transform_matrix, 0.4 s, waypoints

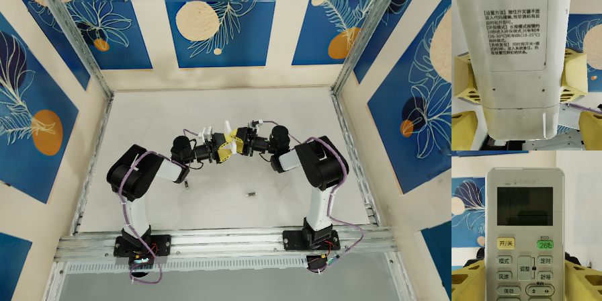R 356 -30 152, 25 97 -1, -3 0 -100, 54. L 321 -21 158, 23 -97 1, 1 1 100, 76. Camera -176 3 956, 51 -1 -86, -3 -100 -1
right matrix: 0.968 -0.027 0.250 0.356 -0.250 -0.004 0.968 -0.030 -0.025 -1.000 -0.011 0.152; gripper: 0.054
left matrix: 0.973 0.007 0.229 0.321 0.229 0.013 -0.973 -0.021 -0.010 1.000 0.011 0.158; gripper: 0.076

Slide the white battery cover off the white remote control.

right matrix: 0.968 -0.027 0.250 0.356 -0.250 -0.003 0.968 -0.030 -0.025 -1.000 -0.009 0.152; gripper: 0.013
left matrix: 0.974 0.023 0.227 0.321 0.227 0.007 -0.974 -0.022 -0.024 1.000 0.001 0.155
